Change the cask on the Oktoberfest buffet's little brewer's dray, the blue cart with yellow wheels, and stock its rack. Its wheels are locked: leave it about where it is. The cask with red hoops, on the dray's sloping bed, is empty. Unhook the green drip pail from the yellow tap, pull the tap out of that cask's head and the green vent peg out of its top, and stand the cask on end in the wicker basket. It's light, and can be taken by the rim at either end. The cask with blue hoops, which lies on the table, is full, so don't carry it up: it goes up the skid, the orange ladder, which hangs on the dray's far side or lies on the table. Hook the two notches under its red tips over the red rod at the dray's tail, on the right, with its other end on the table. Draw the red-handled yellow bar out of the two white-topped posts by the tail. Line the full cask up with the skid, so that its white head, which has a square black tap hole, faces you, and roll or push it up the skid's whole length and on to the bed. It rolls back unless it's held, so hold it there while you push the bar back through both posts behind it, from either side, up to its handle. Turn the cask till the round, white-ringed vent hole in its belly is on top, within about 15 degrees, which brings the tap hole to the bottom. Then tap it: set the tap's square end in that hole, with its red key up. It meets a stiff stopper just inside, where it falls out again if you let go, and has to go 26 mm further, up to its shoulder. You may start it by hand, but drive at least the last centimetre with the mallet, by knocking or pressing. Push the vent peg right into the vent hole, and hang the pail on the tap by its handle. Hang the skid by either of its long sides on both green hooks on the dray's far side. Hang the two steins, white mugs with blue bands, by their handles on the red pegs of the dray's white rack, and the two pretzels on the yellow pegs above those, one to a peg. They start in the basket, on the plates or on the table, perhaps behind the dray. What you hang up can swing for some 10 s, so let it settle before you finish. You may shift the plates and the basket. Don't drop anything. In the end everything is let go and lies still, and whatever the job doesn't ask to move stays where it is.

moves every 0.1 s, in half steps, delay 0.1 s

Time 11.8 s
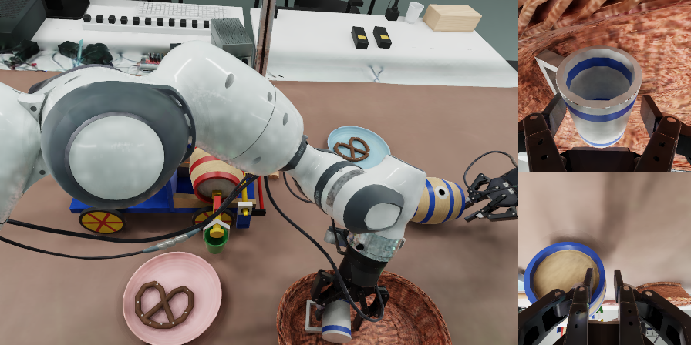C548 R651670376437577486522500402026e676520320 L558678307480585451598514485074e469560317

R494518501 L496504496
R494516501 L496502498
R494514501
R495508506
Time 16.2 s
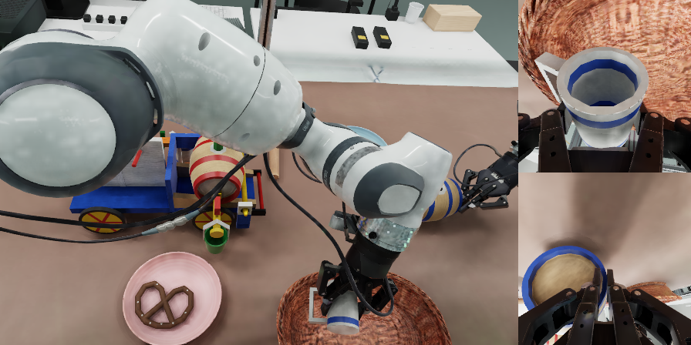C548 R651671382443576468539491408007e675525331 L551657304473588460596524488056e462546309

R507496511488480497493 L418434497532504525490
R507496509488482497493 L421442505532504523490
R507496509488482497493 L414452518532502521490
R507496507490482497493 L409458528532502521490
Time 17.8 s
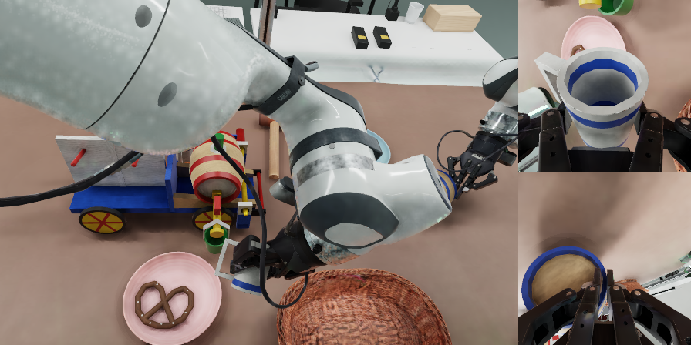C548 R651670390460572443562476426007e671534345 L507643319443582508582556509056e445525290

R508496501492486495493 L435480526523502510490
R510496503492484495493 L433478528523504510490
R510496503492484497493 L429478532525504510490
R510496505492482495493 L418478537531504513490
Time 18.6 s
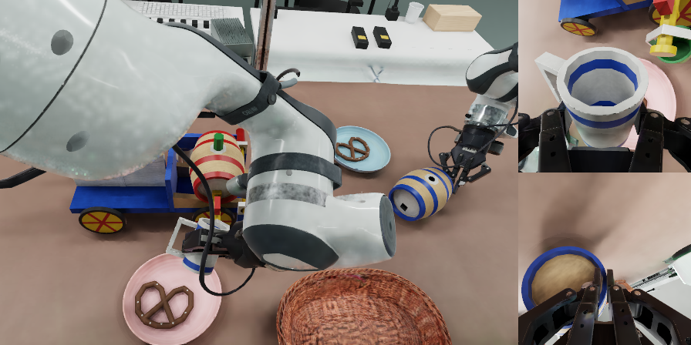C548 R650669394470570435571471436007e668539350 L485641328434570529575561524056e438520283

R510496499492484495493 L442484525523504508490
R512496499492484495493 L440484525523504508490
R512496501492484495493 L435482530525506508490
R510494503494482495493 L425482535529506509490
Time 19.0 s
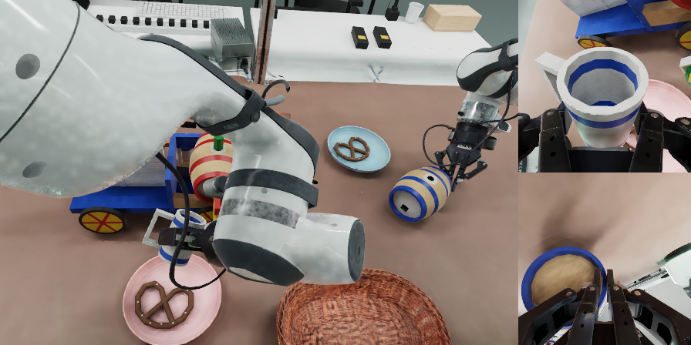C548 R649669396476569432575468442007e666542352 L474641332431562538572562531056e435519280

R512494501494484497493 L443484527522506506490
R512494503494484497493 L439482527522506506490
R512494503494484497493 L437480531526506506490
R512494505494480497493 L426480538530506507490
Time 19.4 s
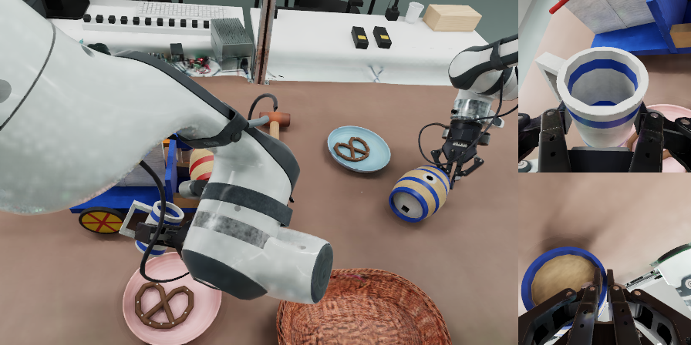C548 R649669397482569429578466447007e665544354 L463640336429552547570561538056e433518278

R512494503494484497493 L443484529522506506490
R512496503494482497493 L439484529522506506490
R512496503494482497493 L437480535524506506490
R512496503494480497493 L426480542527506508490
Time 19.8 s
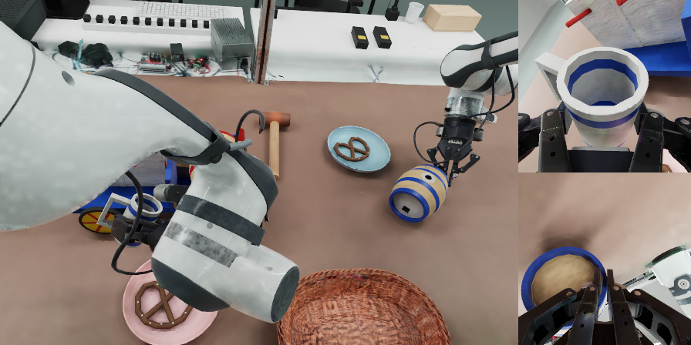C548 R648668399489568427581464454007e663547356 L452639341428541556568558545056e430517277

R514496501496482500493 L439480533522504506490
R514496501496480500493 L435480532523506508490
R514496501496480500493 L433476536525506508490
R514496503496478500493 L424474541529508509490
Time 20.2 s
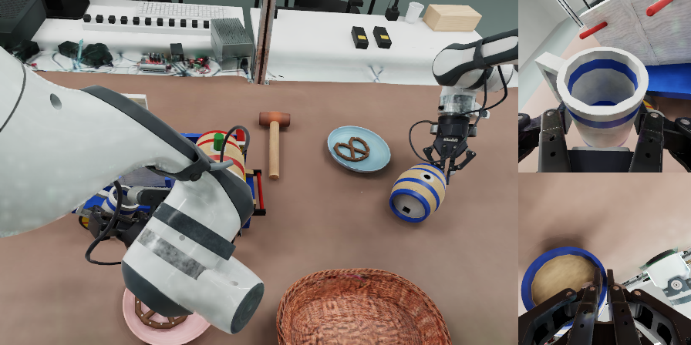C548 R647668401494568427583463459007e661548357 L442639345429533562568555549056e429517277

R514498499494482499493 L439478533522506506490
R514498501494480499493 L444484545520504506490
R514498503494476499493 L449486558520504506490
R514496505494476499493 L452490564518504506490
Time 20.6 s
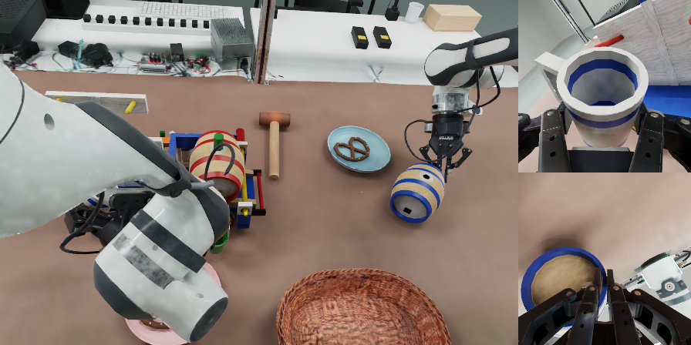C548 R646668402501567426586461467007e659551358 L431637352430522568568551553056e429517279

R511496507494472499493 L464502565512502505490
R509496509496470500493 L480512566508500505490
R509496511496468500493 L496514550
R507494511496468500493 L505512533
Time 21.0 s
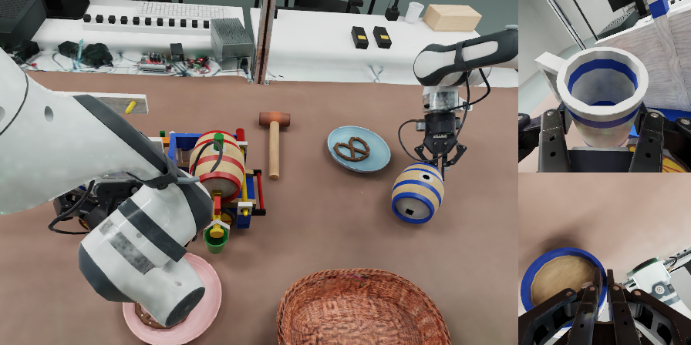C548 R644668404512567426589460478007e656554360 L426638359431518570568549554056e429517282

R507494513494466499493 L512508521
R507494513494466501493 L515502517
R507496513494466501493 L513498515
R507494513494468501493 L513496515
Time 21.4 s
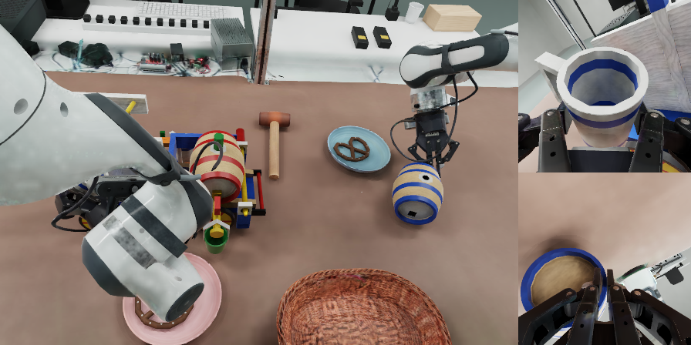C548 R642668406522566428591459490007e653556360 L426639360431519570568549554056e430518284

R507494513496468502493 L513496515
R505494512496468502493 L513496515
R503494512496466502493 L513496515
R503494512496468502493 L511496515
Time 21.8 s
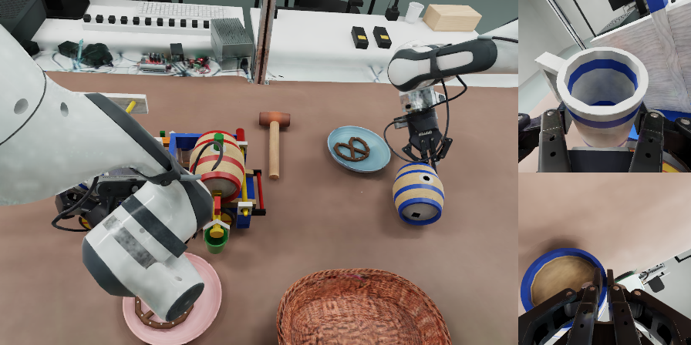C548 R640668408534566433591459505007e649558360 L427639360431518570568549555056e431518284

R507496509496476502493 L511498513
R507496509496476502493 L507500509
R507496509494474501493 L505500507
R511496507494478499493 L504500504
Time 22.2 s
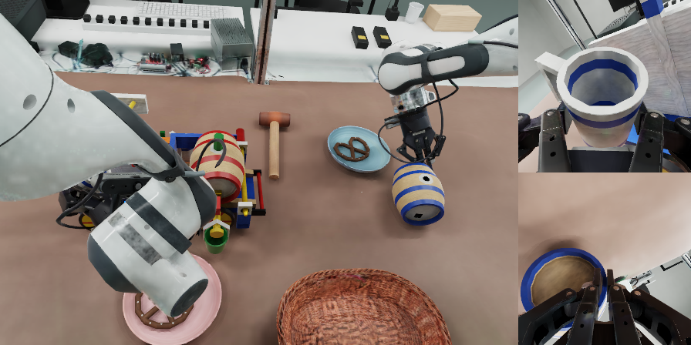C548 R638668410541566437590459515007e646559359 L427639361430518570568549555056e431518285

R509494507494478499493 L504498504
R509494509496478500493 L504498504
R513494507496482500493 L504498504
R516494505496486500493 L504498504
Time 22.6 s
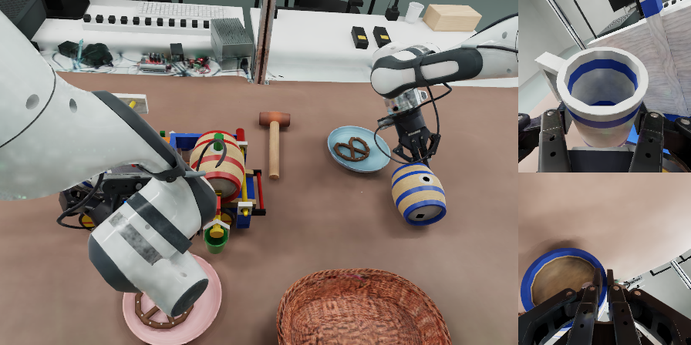C548 R636668410546566440588459523007e645560359 L427639361430518570568549555056e431519286

R520496504496492502493 L504498504
R522496504496494502493 L504498502
R522496502496494502493 L504498502
R522496502496494502493 L504498500
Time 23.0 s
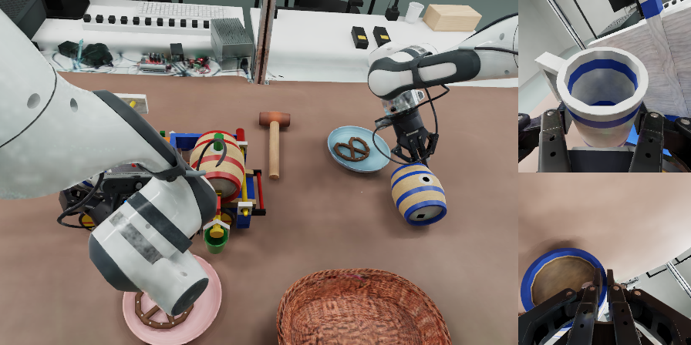C548 R636668410547566441588459524007e644560359 L427639362430518569567549555056e431519286

R522496502496496502493 L504498500
R522496502496496502493 L504498500
R522496502496496502493 L504498500
R522496502496496502493
R522496502496496502493
R522496502496496502493
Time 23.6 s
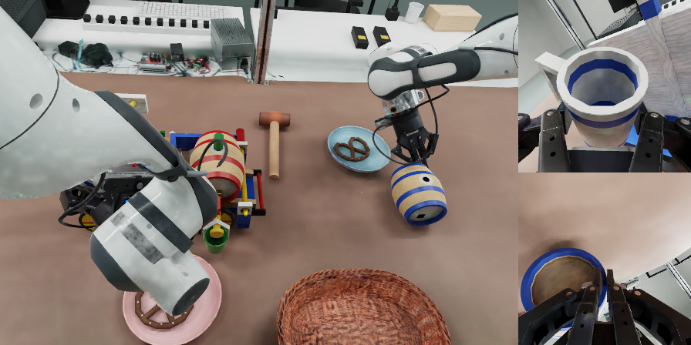C548 R636668410547566441588459524007e644560359 L428639362430517570567549555056e432519286

R520494502
R518494502
R514492501
R512492501
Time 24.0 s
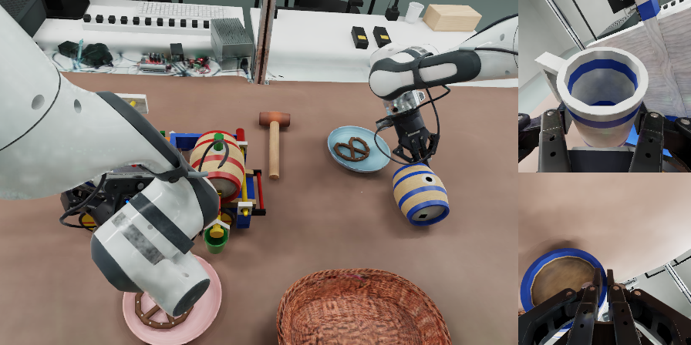C548 R638669411547565440588460525007e645560359 L428639362430517570567549555056e432519286

R512492501
R512492501
R510492501
R506492499
R502492498
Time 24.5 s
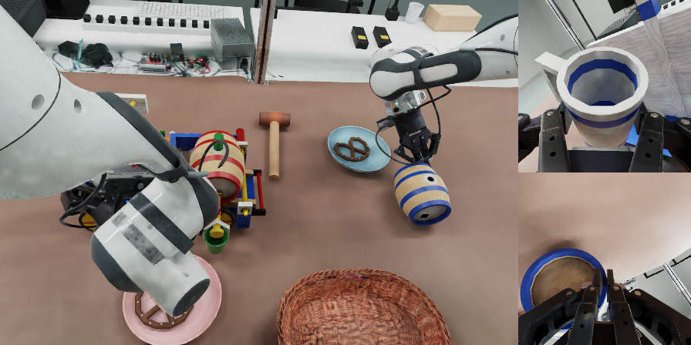C548 R639669411547565440588460526007e645560359 L428639362430517570567549555056e432519286

R500492496
R500492496
R500492496
R494496495500500500519 L495504514500498502490
R488500495500502502519 L492508525502496504490
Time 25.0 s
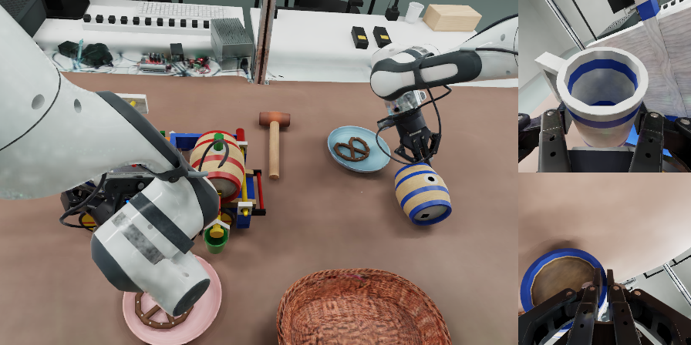C548 R639669411547565440588460526007e645560359 L428639362430517570567550555056e432519287

R488500495500502502519 L491514537
R488502497500502502509 L492520545
R479488508 L494526548
R470476521 L492526547
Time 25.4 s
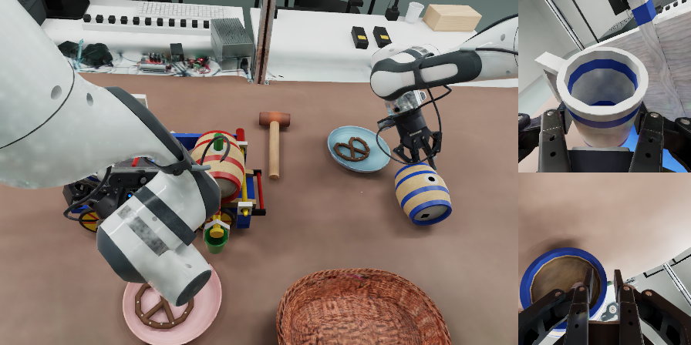C548 R639668411547565440588460526026e645560359 L427640367429515569565551556056e434520291

R468478523 L495520534
R463476529 L496520524
R461482529 L496520518
R461484529 L499520516
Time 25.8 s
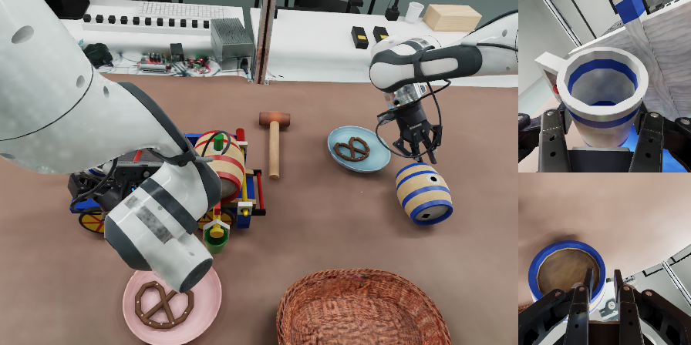C548 R637663414547565440588460526026e645561360 L426642371429515568565552556056e436522295

R464490525 L497518512
R464494523 L495516510
R466496519 L495516508505500494490
R466496517 L495516506505500494490
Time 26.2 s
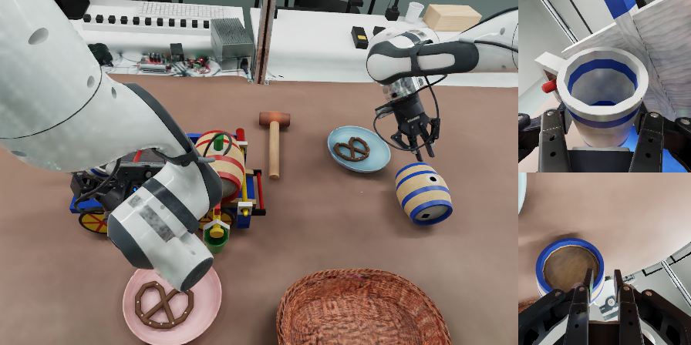C548 R635660417547564440588460526026e644564361 L426644372429515568564553556056e437523297

R466494517 L496516504505500494490
R466494517 L496516504505500494490
R467494515 L496516504505500494490
R469500511 L495512506504500496490
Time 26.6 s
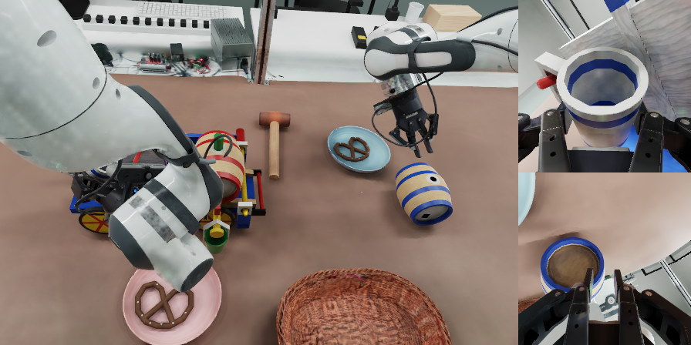C548 R634659419547564440588460526026e643566362 L426645372429515568564552556056e437524298

R471504507 L495510506504500496490
R474506504 L496510504505500494490
R476506502 L496508504505500494490
R476506502 L496508504505500494490
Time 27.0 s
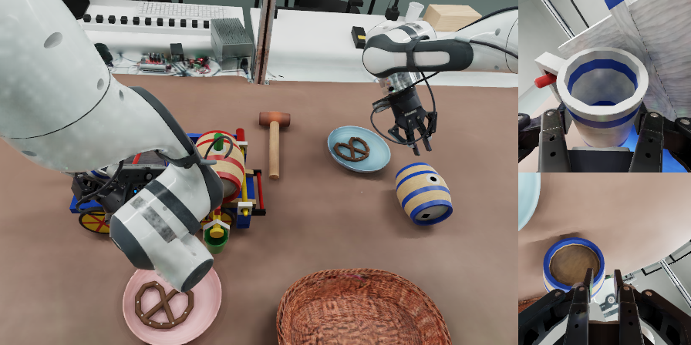C548 R633658419547564440588460526026e643567362 L426645372428515568564552556056e438524299

R476504502 L498508504505500494490
R476504502 L498508504505500494490
R476504502 L496508504505500494490
R476504500 L496508504505502494490
R478506500 L496508502505502494490
R478506500 L496508502505500494490
R478506500 L496508502503500494490
R478506500 L496508502503500494490
R478504500 L496508502503500494490
R478504500 L496508502503500494490
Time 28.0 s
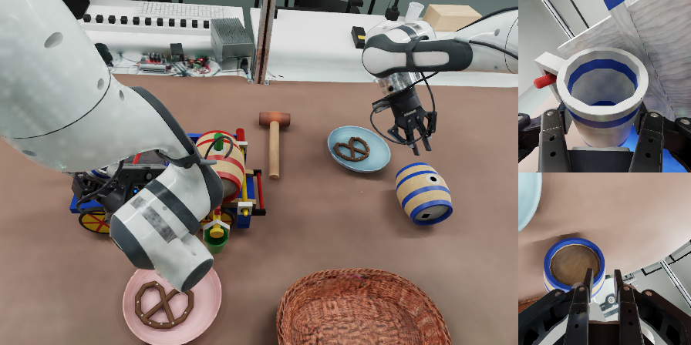C548 R633658420547565440588460526026e643568362 L426645373428515568564552556056e438524299

R482504500 L496508502503500494490
R486504499 L498508502
R488502499 L498508500
R488502499 L500508498
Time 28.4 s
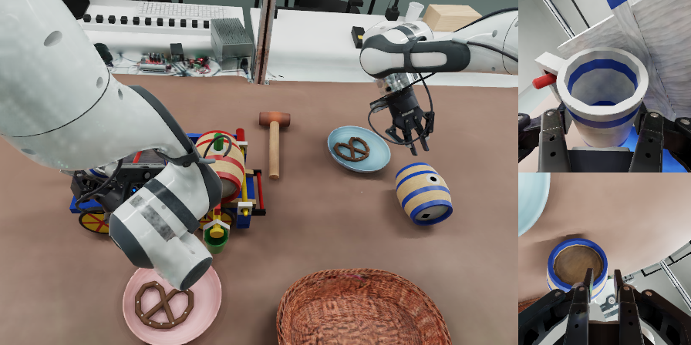C548 R632659420548565441588460526026e642568362 L425646373428515568565551557056e438525299

R488502499 L504506496
R488502499 L504506496
R490502497 L504504496
R490502497 L504504496
R490500497 L504504496
R490500497 L504504496
R490500497500502502514 L504504496500502498518
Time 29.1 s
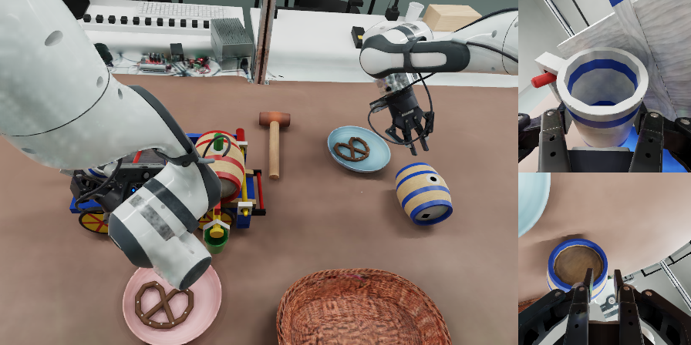C548 R632659420548565441588460526026e642568362 L425646373428515568565550557056e438525299

R490500497500502502514 L504504496500502498518
R490500497500502502514 L502502498500502500518
R490500497 L500502498500502500513
R490500497 L498502498
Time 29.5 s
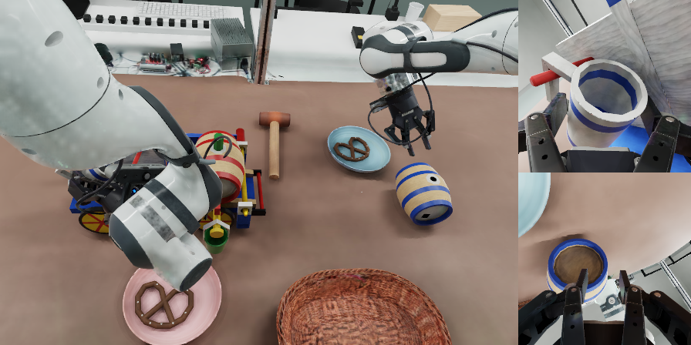C548 R632659420548565441588460526040e642568362 L426646373429515568565550557074e438525299

R490500497 L498502496
R492500499 L498504496
R496500500 L498504496
L498504496
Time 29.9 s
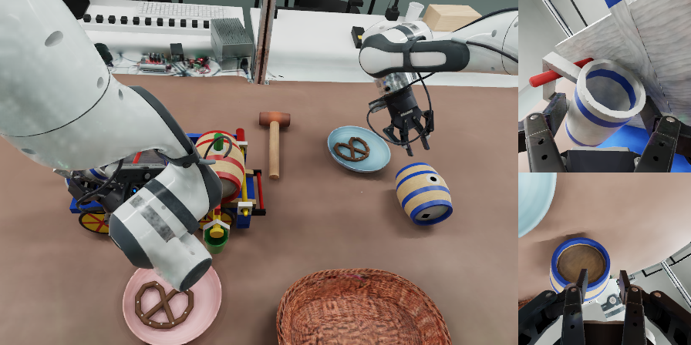C548 R630659420547565440588461526040e642568362 L426646373429515569565550557074e438525299

L498504496
L498504496
L496502496
L496502496
L514496481
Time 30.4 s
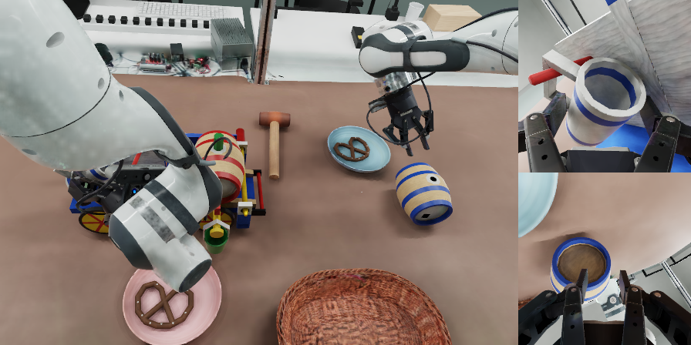C548 R630659419547565440588461526040e642568362 L426646373429515569566550557074e438525299

L533492465
L551486444
L561480427
L562472417498494500500
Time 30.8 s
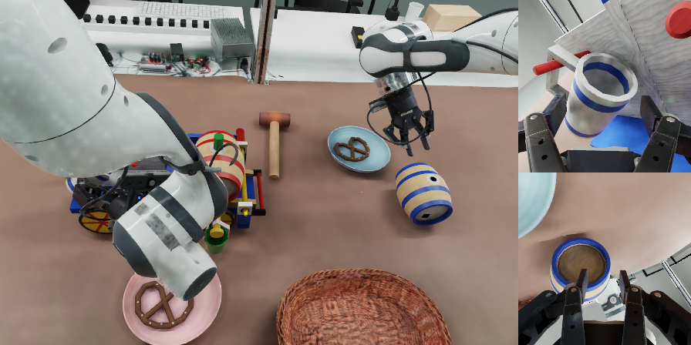C548 R631659420546565440588461526040e642569362 L433647366430517570567550555074e439524297

L560466413496492498500
L549462418494490495500
L541456417491490493500
L538450415487488493500
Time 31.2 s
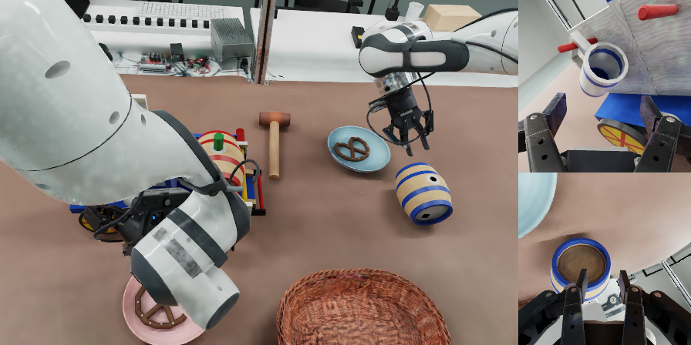C548 R631659420547565440588461526040e642569362 L440646355429520568567549556074e440523292

L536448411485488493500
L530454430486492495500
R482492504504506502500 L538450437481492490500
R465484509506510505500 L544446440475490486500
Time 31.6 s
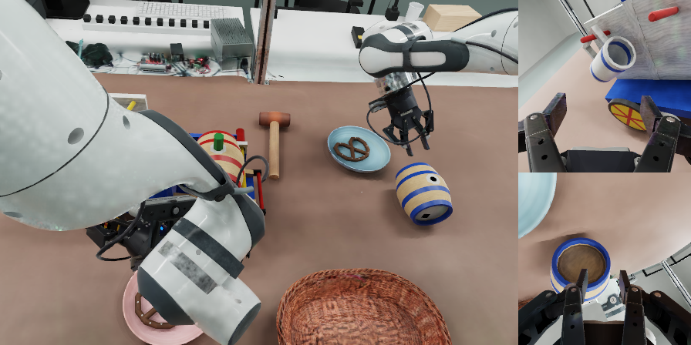C548 R630659420546565440588461525040e642569362 L445641345427525563566549556074e436520284

R457478512507512507500 L549444440472488481500
R440470519511516509500 L559434467470490477500
R428466522513518509500 L563430494468492475500
R420462523515520511500 L561430509466492475500
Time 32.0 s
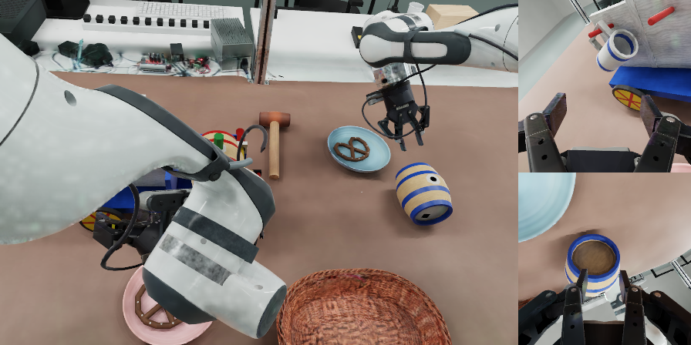C548 R622655421539570440592463516040e641569362 L452634340427538556568550554074e429517275

R416462515513522511500 L555436531466492475500
R413462508513524513500 L550442545466492475500
R413464502511524513500 L549446555466492473500
R438472500509518511500 L539460540472494479500
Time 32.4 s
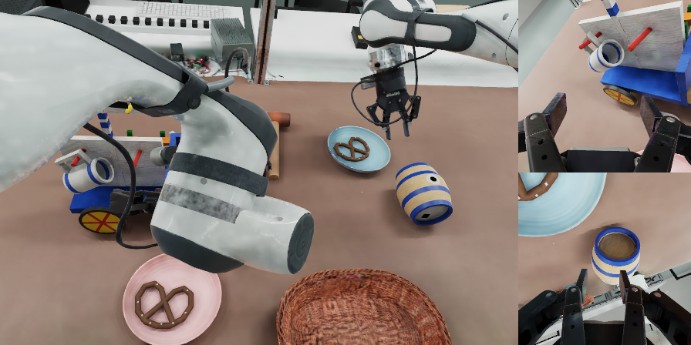C548 R609649423527576441595469503040e641569362 L459625347430553548571549550074e423515270

R436470492509518511500 L542462544470496477500
R431468486509520513500 L546462546470496477500
R420460479511524515500 L551458555466498473500
R439464481509518511500 L542464542472498477500
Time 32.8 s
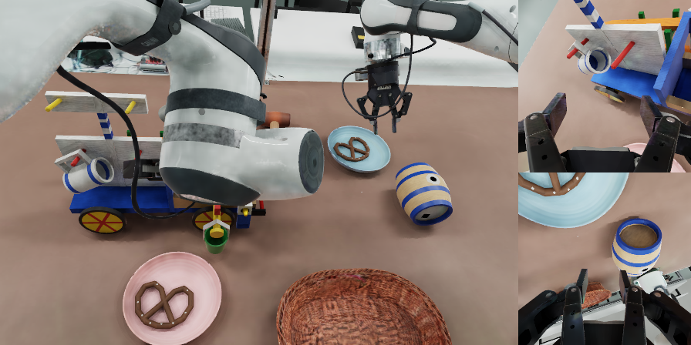C548 R598645423517580442596474492040e640568361 L464620356434564540575548546074e422515271

R442462471507518509500 L544468546472498477500
R439462462507520511500 L548472548470498475500
R428462455507524513500 L555472557466500473500
R449470459505518509500 L548480546472500479500
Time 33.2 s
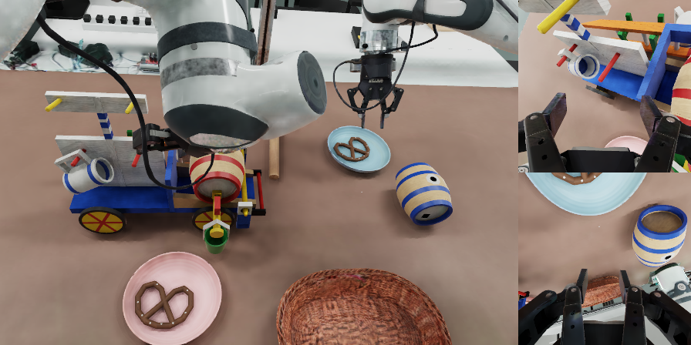C548 R587641420506582443596480482040e640563358 L468614364441574531579545543074e422515274

R450466455503518508500 L548482550472500477500
R444466453503520510500 L552484553470502475500
R432464452505524512500 L557480559468502473500
R451472460503518510500 L548482548474502478500
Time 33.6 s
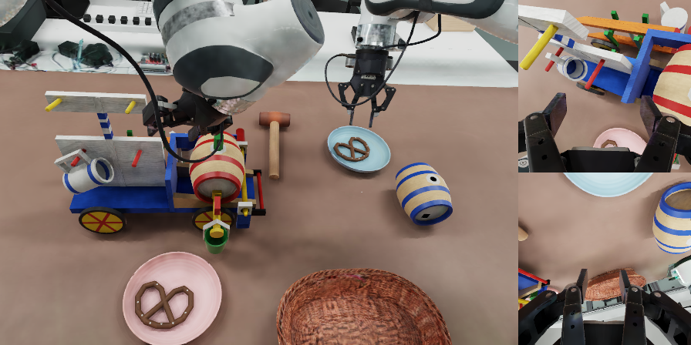C548 R577636416496583444595486473040e640557355 L471612371448582522582542539074e424516279

R450470455503520510500 L548484552474502478500
R444468455503522510500 L550486553472502475500
R432466452503526512500 L553484561468502471500
R454474458501520508500 L544484548474502478500
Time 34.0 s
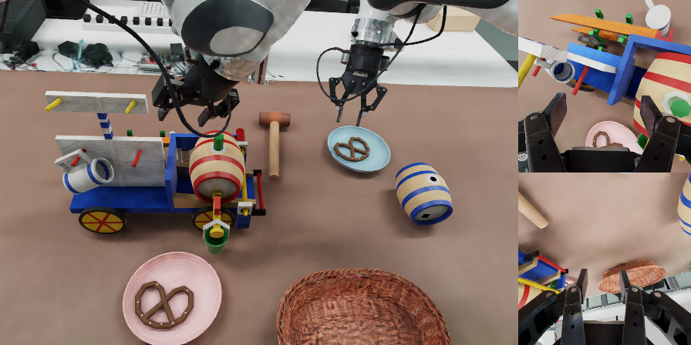C548 R567632412486583445592491463040e641552352 L475610380456589513586537536074e426518286

R452472456501520508500 L540490552474504478500
R446472455501522510500 L540496552472504475500
R432468452501526512500 L541496556468504473500
R454476458501520508500 L534494545474504478500
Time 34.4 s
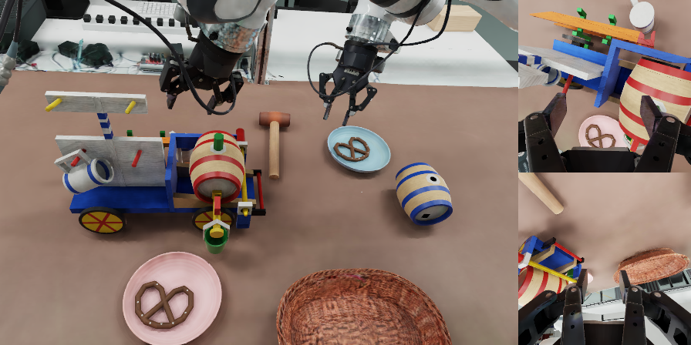C548 R556628407474581447588497452040e641547348 L478611389466594502589532532074e429520294

R452474456499520508500 L530502551474504478500
R446472457499522510500 L527512553472504475500
R432470456497526512500 L527518559468504471500
R453478462499520508500 L524512548476504476500
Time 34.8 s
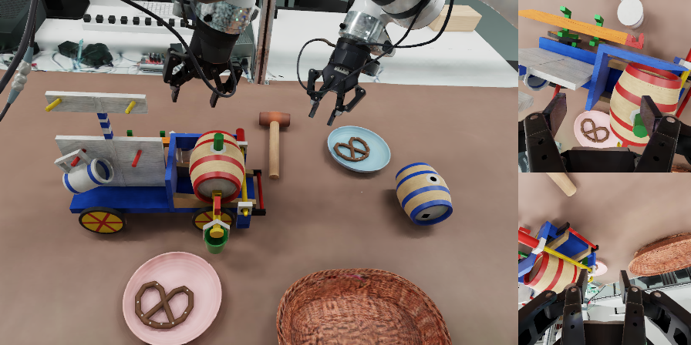C548 R546625403466578448583500445040e641545346 L478614395474596492592527530074e430524302

R451478462499520508500 L519524554476504476500
R445476463497522508500 L517534554474504474500
R431470460497526510500 L515542560472506471500
R451478466497520506500 L516530548478506476500
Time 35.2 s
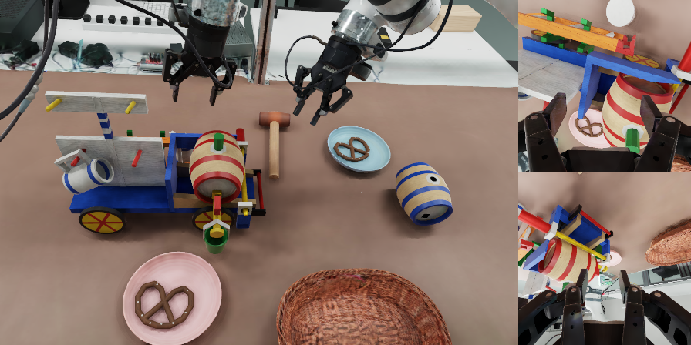C548 R536621399457575449577502437040e640543343 L477620403483597482594522528074e431529312

R451478466497518506500 L512536549480506476500
R447478469497520508500 L510540547480506476500
R434474470495522510500 L506548549478504476500
R450480473497518506500 L508536541482504478500
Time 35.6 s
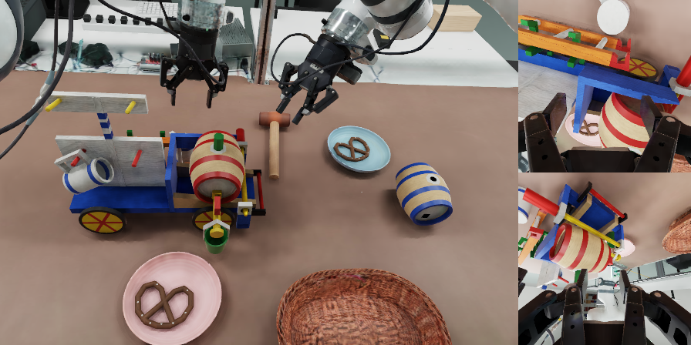C548 R526618396449571451571503430040e638543342 L474629410490596473595517526074e431537322

R446482473495518506500 L506542545482504478500
R438480474495520506500 L506544547482506476500
R426480475493522507500 L504550551482506474500
R442486479495518506500 L506538543486504479500
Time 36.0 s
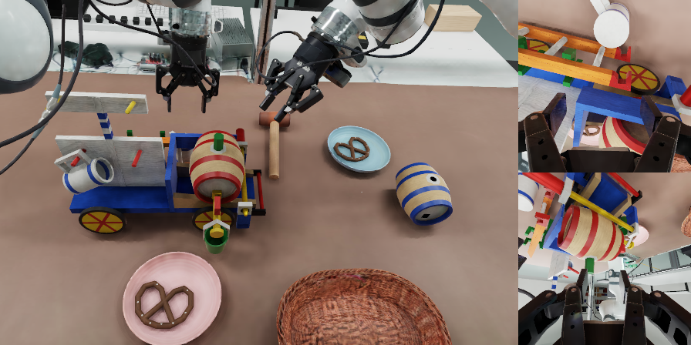C548 R516615393442567453565503424040e636543340 L470639415497594465596513526074e430545331

R444502479495516506500 L506544545484504476500
R443514483495514506500 L506546547484504476500
R437522482495514506500 L506552551482506474500
R449522485498512504500 L510540545486506477500
